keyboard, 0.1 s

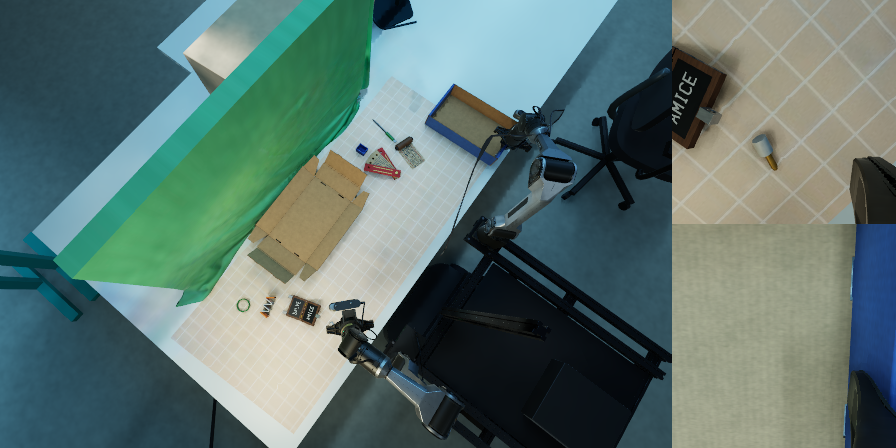R 677 1160 566, 14 98 11, 79 -4 -61, 8. L 46 1075 -90, -1 98 20, 99 -1 13, 0. Camera 1218, 0 98 21, 100 0 0

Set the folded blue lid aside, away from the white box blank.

R> f3 x8
